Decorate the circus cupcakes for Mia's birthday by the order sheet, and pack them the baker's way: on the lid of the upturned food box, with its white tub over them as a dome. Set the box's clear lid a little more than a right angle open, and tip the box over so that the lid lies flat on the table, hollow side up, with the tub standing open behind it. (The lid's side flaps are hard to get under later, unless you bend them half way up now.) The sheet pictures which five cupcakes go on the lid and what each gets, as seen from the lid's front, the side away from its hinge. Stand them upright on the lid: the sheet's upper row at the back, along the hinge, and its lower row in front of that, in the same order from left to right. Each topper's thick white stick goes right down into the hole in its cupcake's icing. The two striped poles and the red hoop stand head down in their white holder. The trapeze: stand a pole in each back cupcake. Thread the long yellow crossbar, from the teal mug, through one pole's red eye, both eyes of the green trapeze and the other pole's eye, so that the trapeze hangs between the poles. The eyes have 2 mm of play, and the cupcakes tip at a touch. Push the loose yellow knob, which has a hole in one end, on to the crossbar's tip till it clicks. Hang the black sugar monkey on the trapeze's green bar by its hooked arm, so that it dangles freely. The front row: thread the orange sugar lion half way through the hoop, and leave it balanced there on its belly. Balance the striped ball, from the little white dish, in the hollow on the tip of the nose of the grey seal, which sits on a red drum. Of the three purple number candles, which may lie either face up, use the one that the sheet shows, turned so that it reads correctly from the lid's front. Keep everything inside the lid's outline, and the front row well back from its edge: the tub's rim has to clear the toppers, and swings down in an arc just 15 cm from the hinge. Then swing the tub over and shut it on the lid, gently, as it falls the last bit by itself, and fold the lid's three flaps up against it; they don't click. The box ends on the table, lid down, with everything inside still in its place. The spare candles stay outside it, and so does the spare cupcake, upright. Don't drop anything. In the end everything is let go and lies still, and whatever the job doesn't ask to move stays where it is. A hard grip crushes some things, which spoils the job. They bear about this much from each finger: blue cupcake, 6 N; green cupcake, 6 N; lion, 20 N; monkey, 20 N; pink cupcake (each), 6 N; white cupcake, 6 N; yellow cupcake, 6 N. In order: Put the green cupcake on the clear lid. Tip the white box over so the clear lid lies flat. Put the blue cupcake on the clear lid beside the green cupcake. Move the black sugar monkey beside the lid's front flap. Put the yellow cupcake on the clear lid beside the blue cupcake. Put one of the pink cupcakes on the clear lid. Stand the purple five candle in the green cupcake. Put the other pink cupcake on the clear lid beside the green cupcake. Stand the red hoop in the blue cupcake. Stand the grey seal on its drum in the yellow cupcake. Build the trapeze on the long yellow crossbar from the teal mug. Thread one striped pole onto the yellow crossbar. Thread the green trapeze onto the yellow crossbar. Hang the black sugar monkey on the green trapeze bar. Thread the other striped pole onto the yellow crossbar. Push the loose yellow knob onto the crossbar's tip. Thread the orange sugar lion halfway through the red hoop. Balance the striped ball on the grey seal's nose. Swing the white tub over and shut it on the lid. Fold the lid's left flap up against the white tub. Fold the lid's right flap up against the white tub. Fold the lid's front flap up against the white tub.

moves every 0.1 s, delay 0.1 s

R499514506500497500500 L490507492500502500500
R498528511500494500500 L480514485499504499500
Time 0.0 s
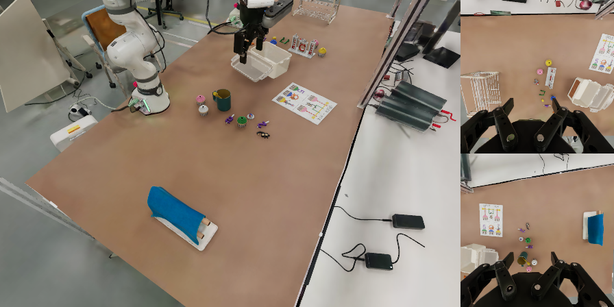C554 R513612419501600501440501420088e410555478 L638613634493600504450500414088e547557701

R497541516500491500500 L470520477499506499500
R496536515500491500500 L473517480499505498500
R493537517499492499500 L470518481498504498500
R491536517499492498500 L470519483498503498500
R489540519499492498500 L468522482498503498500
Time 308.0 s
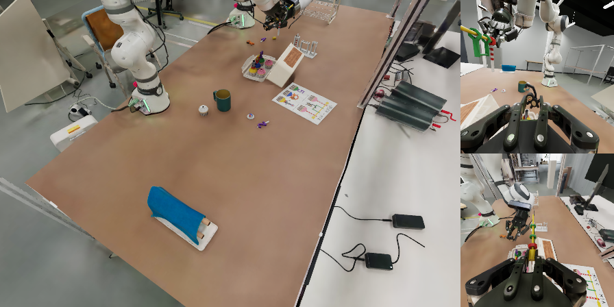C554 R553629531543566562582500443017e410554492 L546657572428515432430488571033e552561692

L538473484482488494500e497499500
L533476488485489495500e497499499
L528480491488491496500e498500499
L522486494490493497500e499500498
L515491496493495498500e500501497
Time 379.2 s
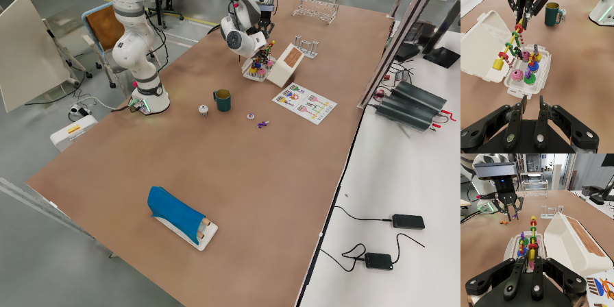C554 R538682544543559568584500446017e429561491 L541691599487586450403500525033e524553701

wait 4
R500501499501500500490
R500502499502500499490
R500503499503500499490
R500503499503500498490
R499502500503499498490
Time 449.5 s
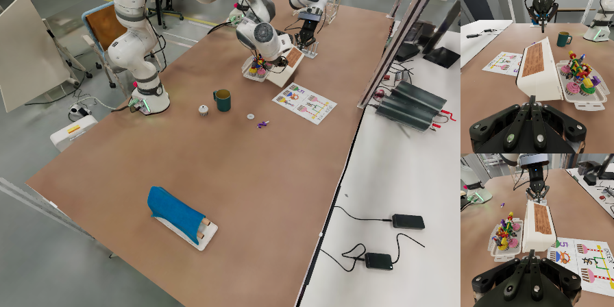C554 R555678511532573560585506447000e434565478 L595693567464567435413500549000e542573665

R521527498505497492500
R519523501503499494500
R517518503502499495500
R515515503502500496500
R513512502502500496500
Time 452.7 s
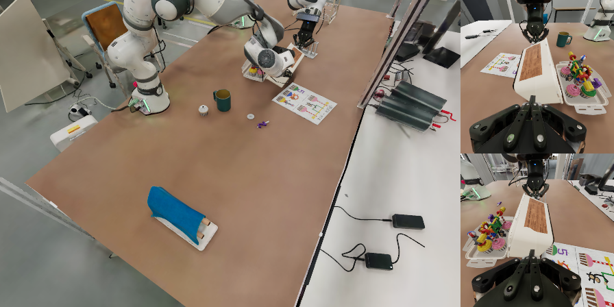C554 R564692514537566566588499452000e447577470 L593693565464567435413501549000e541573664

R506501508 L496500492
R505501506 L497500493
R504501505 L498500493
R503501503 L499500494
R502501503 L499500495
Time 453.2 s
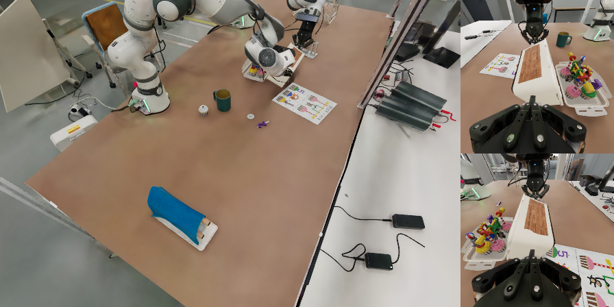C554 R565693516537566566588499452000e448578471 L592693564464567435413501549000e540573664

R502501503 L499500495
R502501503 L498500494
R501501503 L498500494
R501501503 L498499494
R501500503 L498499494
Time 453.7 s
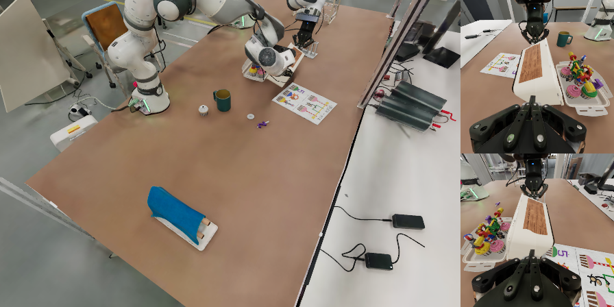C554 R565693516537566565587500450000e448578471 L592693564465568435413501549000e540573664

R501500503 L498499494
R500500503 L498499494
R500500503 L498499495
R500499503 L498499495
R500499503 L498499495
R497496505 L495496496
R495493506 L492492498
R491489508 L488488500
R487485511 L484484502
R478478516 L475477507
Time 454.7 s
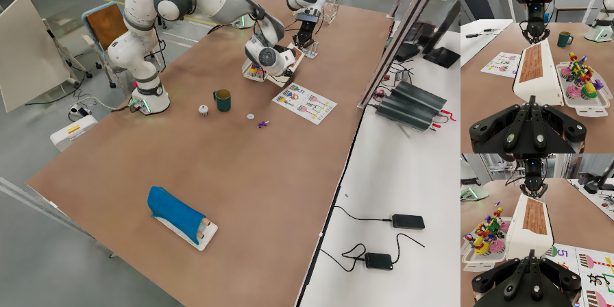C554 R566693516537567565587500450000e448577472 L592693564465568435412500548000e540573664

R469470521 L466469513
R460467526 L457465518
R453467530 L449464522499503502500
R448470533 L445468525499503503500
R445475534 L442472526499503503500
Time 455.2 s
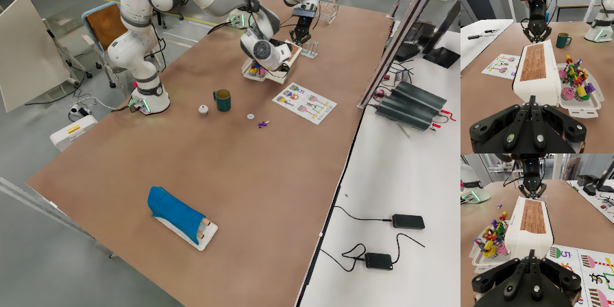C554 R560687519538567564586500449000e442571475 L587688567468569435411502546000e537567671

R444482534500497500500 L440478526499503503500
R443487534500496499500 L439482526499504503500
R444492534500496499500 L439488527499504503500
R444497534500495499500 L439492526499504503500
R445503533500495499500 L440498526498504503500
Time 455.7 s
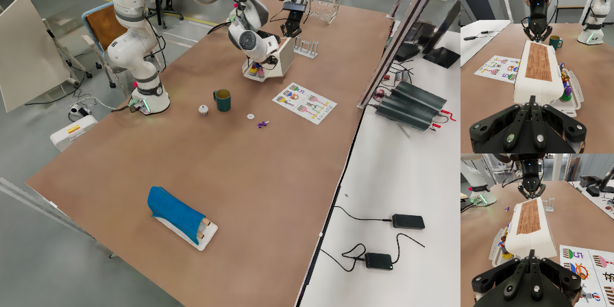C554 R546682527539567563585501447000e432563481 L573683575467569436411501546000e533560682

R446507532500496499500 L442502525498503502500
R449512531500496499500 L444507524497503502500
R452515530500496499500 L447510522497503501500
R460513526500496498500 L455509518497504501500
R469511522500496498500 L463507514497504500500
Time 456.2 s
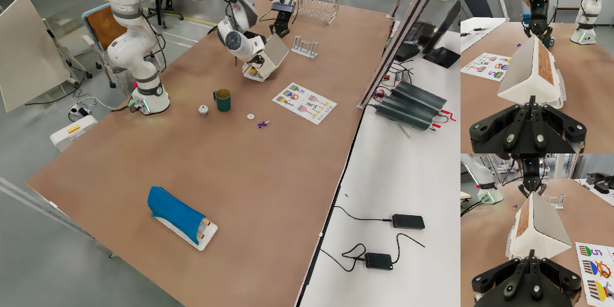C554 R531687535537567564585502448000e427560485 L558688583466569436411499546000e531557689

R476508518500497497500 L470505510497503500500
R480506516500497497500 L474503508496503500500
R483505514500497497500 L477502507496503500500
R485504513500497497500 L479501506496503500500
R487504511500497498500 L481501505497503500500
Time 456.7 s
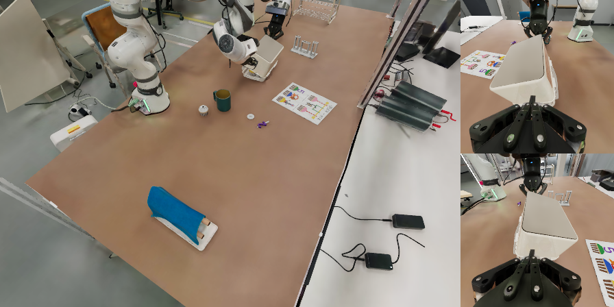C554 R524692539537567564586502449000e427560486 L552692587466569436411499546000e530557689

R489504510500497498500 L482501505497503500500
R490504510500497498500 L483502505497503500500
R490505510500497497500 L484503505497503500500
R490505510500497497500 L484504505497503500500
R490505510501497497500 L485504504497504500500
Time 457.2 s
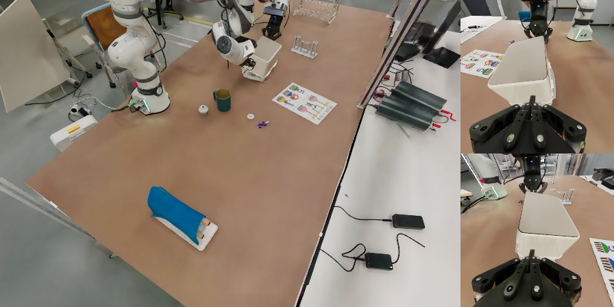C554 R521694540537568564586502449000e427560487 L549694588466569436411499546000e529557688

R491505509501497498500 L485505504497504500500
R491505509501497498500 L485505504497503500500
R491506509500497498500 L485505504497503500500
R491506509500498497500 L485505504497503501500
R491506509500498497500 L486505504497504501500
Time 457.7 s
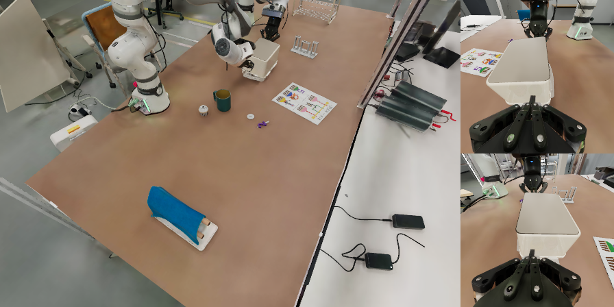C554 R520697541536568564586502449000e429561486 L547697589466569436411499546000e529557687

R492505509500498497500 L486505504497504501500
R493503507500497498500 L487503503497504501500
R495500506500497498500 L488500502497503501500
R496498505500497497500 L489498501496503501500
R497497505500497497500 L489497501496503501500
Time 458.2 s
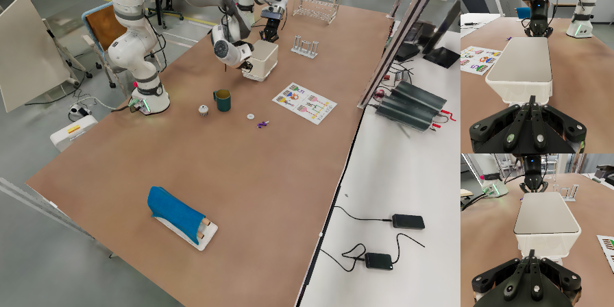C554 R518699543536568564586502449000e431562486 L546699590466569437411499546000e528558685

R497497505500497497500 L489497501496503501500
R497497505500498497500 L489497501496504501500
R498496504 L490497501497503501500
R498496505 L492496500498502501500
R499495505 L494496499
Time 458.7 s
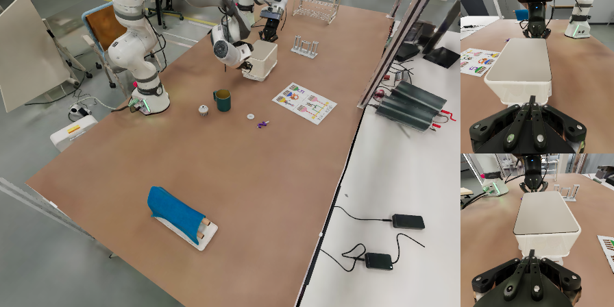C554 R518700542536568564586501450000e431562486 L545700590465568436412500548000e528558685

R499495505 L495496499
R499495505 L496496499
R499495505 L496496499
R499495505 L496496499
R499495505 L496496499
R499495505 L496496499
R499495505 L496496499
R499495505 L496496499
R499495505 L496496499
R497495502 L497496502
R494494499 L498495506
R490494491502500501500 L503495513500499502500
R487494482503502502500 L509495520501497504500
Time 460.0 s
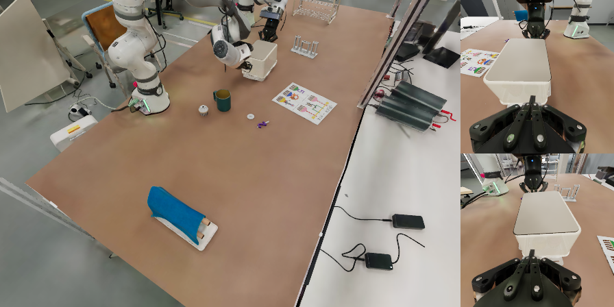C554 R517700543537568564586501450000e431562486 L544700591464568436412500548000e528558685

R486495478505508508500 L514496523505492508500
R486496473506513513500 L518498524509487511500
R486497472506516517500 L520499523513483514500
R486497473506517518500 L521500522514481515500
R487498474506518519500 L522501520515480515500
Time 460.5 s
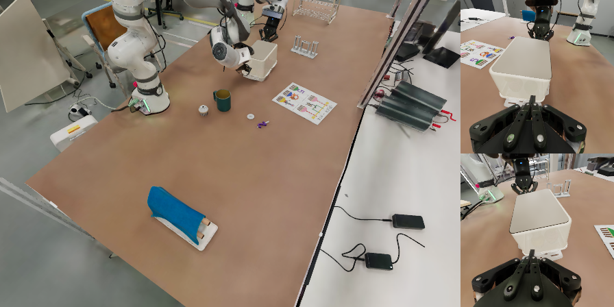C554 R517700539537567564579514440000e430562485 L545699594463567435409487539000e529557687

R487499474506518520500 L523502520516479515500
R488500474506518520500 L524503519516479515500
R490501474506519520500 L525504518517479514500
R491502474505519519500 L526505517517478514500
R491503474505519519500 L527505515517478513500
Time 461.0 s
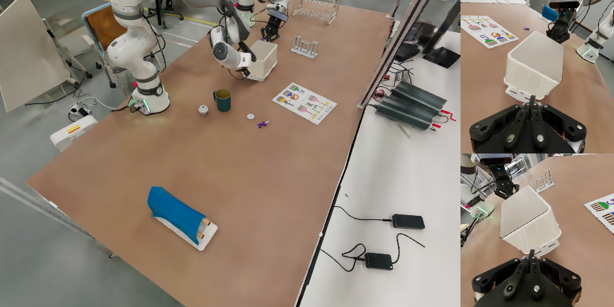C554 R517700536536569563558536427000e429561484 L548699597463569438408463515000e530557688

R492504473504520519500 L527505513516478513500
R493505473504520520500 L528506511516478512500
R495506473503520520500 L528507511516477512500
R496507473503521520500 L528509510517477512500
R497508474503521519500 L528511510517477512500
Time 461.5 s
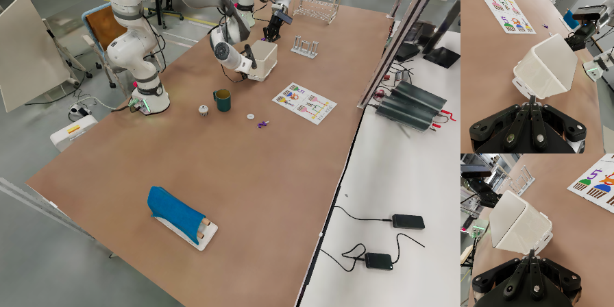C554 R517701533534572561530553421000e429561484 L551700598464571439417446487000e531557688

R499509475504521519500 L528513509517477511500
R500511477504521519500 L528515509517477511500
R500512478504522519500 L527516508517477511500
R500515480503522519500 L526517508517477511500
R500516481503522519500 L526518508517477511500
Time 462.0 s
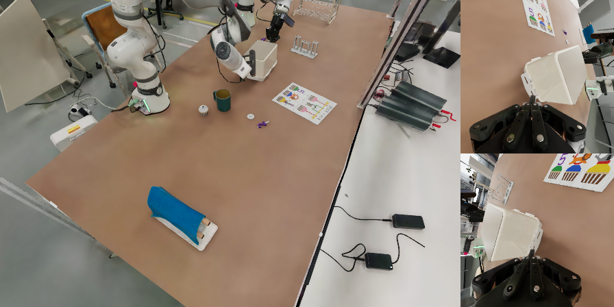C554 R517702529533574558497563422000e429562483 L553702598465573441435436459000e531558686

R499517483503521519500 L525519508517477510500
R499517484503522518500 L524519508517477510500
R499522486502516514500 L521523507514482506500
R500524488500511510500 L519525505511488503500
R500525489499507506500 L517526504509492500500
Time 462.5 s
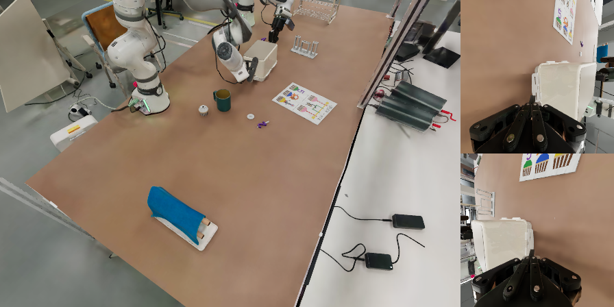C554 R518706529531577556468564430000e433564482 L555706598466575444458434438000e530559682

R501524489499505504500 L516524502507494499500
R501521489499504503500 L515522501505495498500
R501518488498503502500 L515519501504496498500
R502517488498502501500 L515518501504496498500e507509486
R501516488498502500500 L515517502503497498500
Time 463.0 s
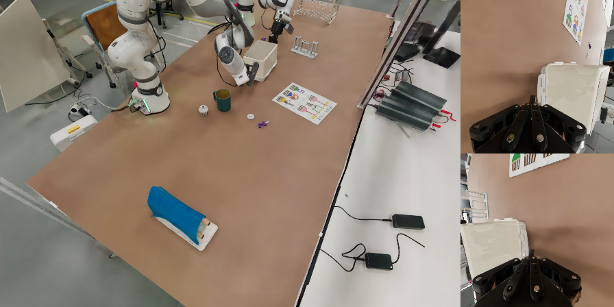C554 R518712530530578556462563432000e438567480 L554712598467577446461436434000e530562677

R501516488 L516517502503497498500
R500514486497501500500 L518514504502497497500
R499511485497501500500 L518511504502498497500
R499509485497501500500 L518508505502498497500
R499507485497501500500 L517506505502498497500
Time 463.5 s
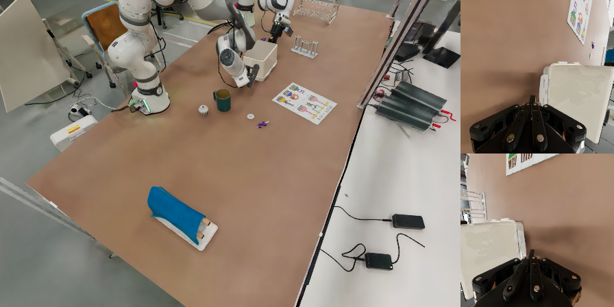C554 R519715531530577556462563433000e441570479 L554715597467577446462437433000e530564674

R498506485497501500500 L517506505502498497500
R498506485497501500500 L517506506502498497500
R498505487 L516506506502498497500
R497504491 L511505505502499497500
R497502496 L506503503
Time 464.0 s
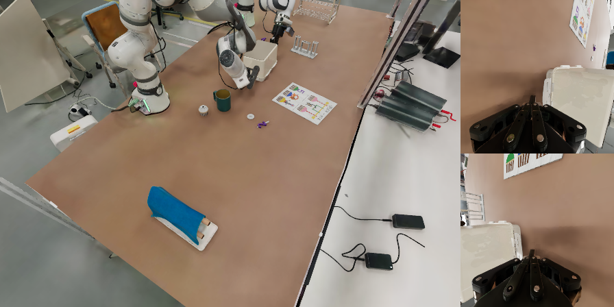C554 R519716528531578554462562432000e441570479 L557716598469578446462438432000e531564673

R497501499
R497500501
R497499501
R498499500
hold
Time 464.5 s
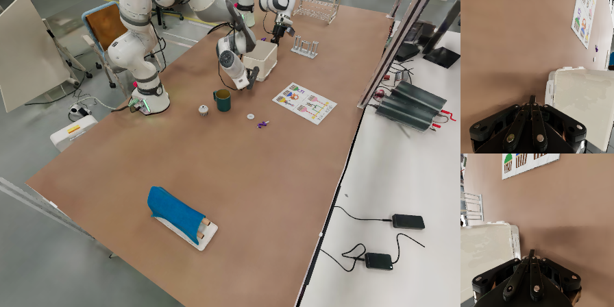C554 R519717527531579554462562431000e442570478 L558717598470579447461439431000e532565673

hold
hold
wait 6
R503498506 L496499494
R506498512 L492499487
R508499516 L490499484
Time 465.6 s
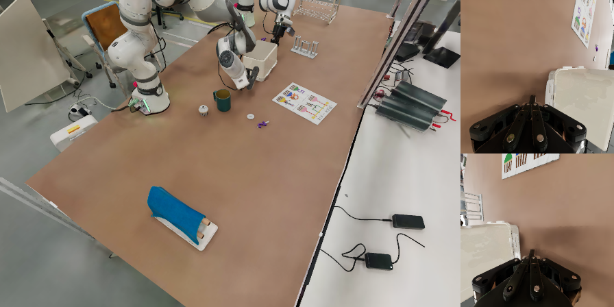C554 R519717527530579554462562431000e442570479 L558716598470579447460439431000e531565673

R511499519 L490500482
R512496518 L492498485
R512494515 L494496487
R510491512 L496493490
R509488510 L495489491
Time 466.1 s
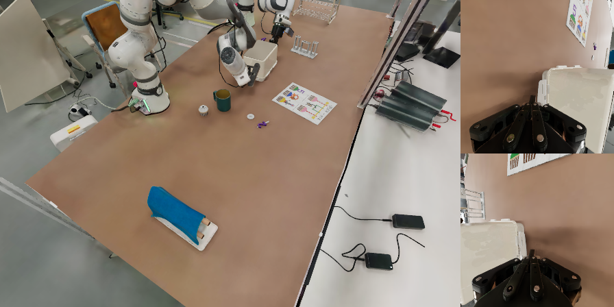C554 R520715531530579553463562430000e442570480 L556715594470580447459439432000e530565672

R508486509 L493485489
R508484511 L492481487
R508484514 L490479485
R508486516 L488479483498499502500
R507489515 L486482482498499503500
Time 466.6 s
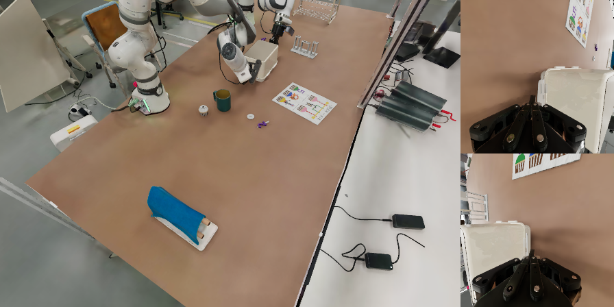C554 R522711533531579553462562431000e440568482 L556713593471581448459441430000e529564674

R507493514 L485485482498499503500
R507495511 L487491486
R506498508 L491495492
R505499506 L495497496
R505499505 L497497498
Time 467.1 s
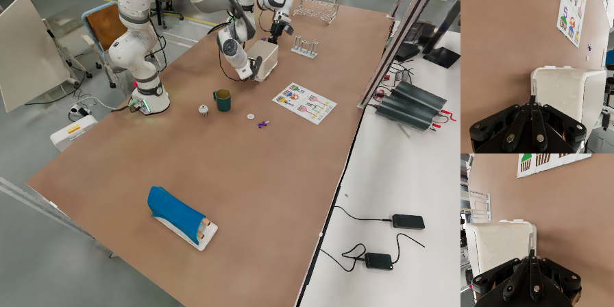C554 R523709536531579553462562431000e439568483 L553709588470579447460439432000e529563675

R505499505 L497497498
R505499505 L497497498
R504500504 L498497498
R503501503 L499498499
R502502502 L499498499
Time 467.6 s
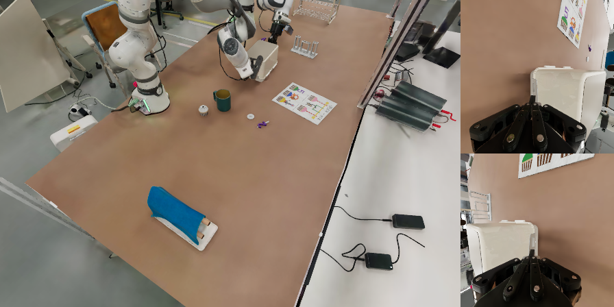C554 R524708537531579553462562431000e439568484 L553709588470579447461439431000e528563675

R501502501 L499498499
R501502501 L499498499
R501502501 L499498499
R501502501 L499498499
R501502501 L499498499
R501502501 L499498499
R501501501 L499499499
R501501502 L499499500
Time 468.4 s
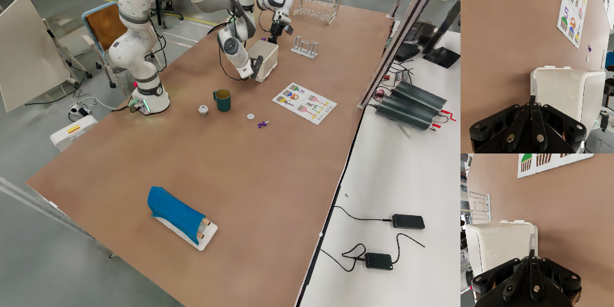C554 R524708537531579553461561431000e439568484 L553709588470579447461439431000e529563675

R501500502 L499499500
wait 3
R495492491 L504493507
R489483481 L508486515
R488468480 L503483521500500499500
R485454480 L497484527
R481444482 L491487532502500497500
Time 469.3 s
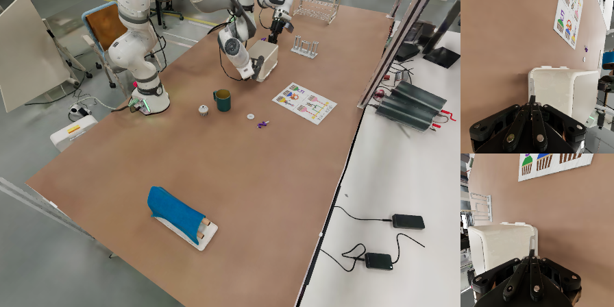C554 R525706534531578554462562432000e437566483 L553705589470578446461438432000e529561679

R479453486 L491494528502500497500
R477452491 L483496526503501493500
R478452495 L477498525503502490500
R480449497 L471498525503502486500
R481458495 L476499522502502488500
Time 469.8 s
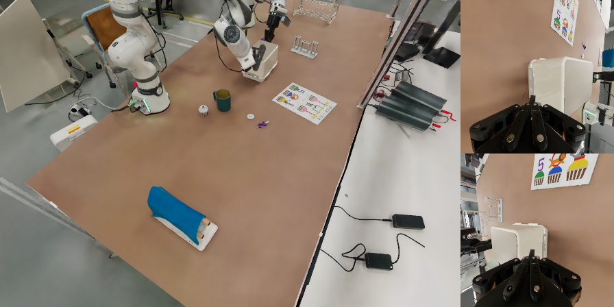C554 R526690534531578555463563432000e424559488 L547700595474580446458440432000e528556689

R484459501 L475500521502503487500
R487461507 L476500519502503485500
R491459513 L474501518503503483500
R491467510 L479503516503503486500
R497472517 L479505512504504486500
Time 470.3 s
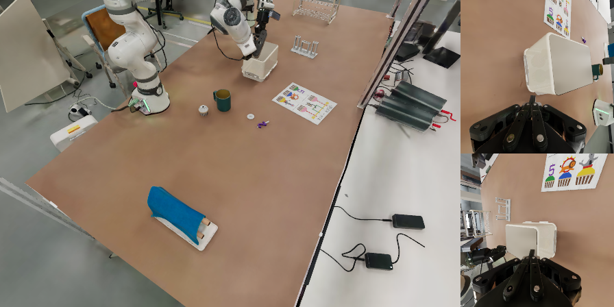C554 R526676538531578554463562431000e414555494 L536697599485584448448448432000e523554694

R501478524 L481506508504504485500
R506480532 L479507504504503482500
R505485525 L484508502504503485500
R510496526 L484512496505504484500
R513506528 L487516491506504482500
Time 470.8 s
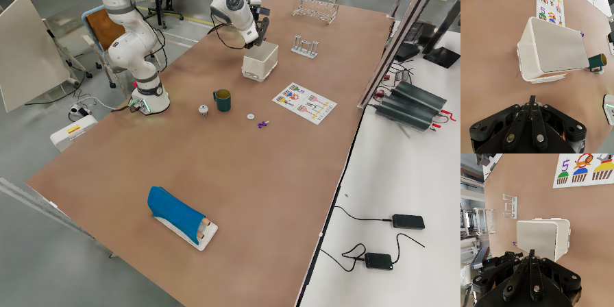C554 R528668549530578554463562431000e412555496 L525695602496586449440457433000e518555694

R517514533 L488518487507504480500
R514513526 L494517487506503482500
R514523522 L495517482506503480500
R513531518 L499517478506503479500
R513538519 L500517474507503477500
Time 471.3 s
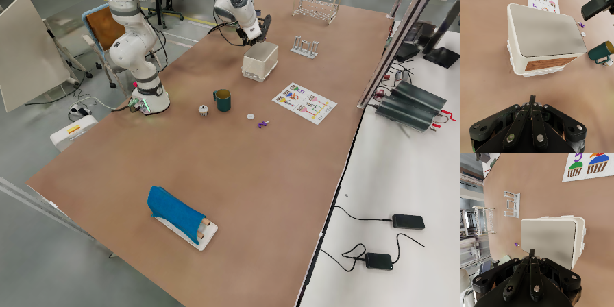C554 R533672560530579554463562431000e422558494 L516698599505588453432469434000e506559687

R509532515 L503515477505502481500
R506521508 L502518471506502480500
R504509501 L502521469507502479500
R503501496 L501521467508502479500e465546455
R501498494 L504523467506501483500e475543456
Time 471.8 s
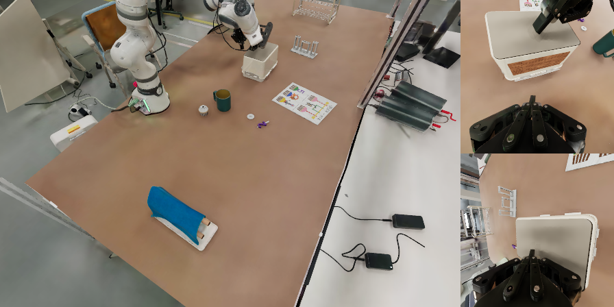C554 R535681566530578555461562432000e433564492 L512700591520588458425486436000e492567679

R499498494 L509523469504500487500
R497499494 L513521474503499491500
R497500494 L514517479502499493500
R496500494 L513513483502499494500
R496500495 L511512486502500494500
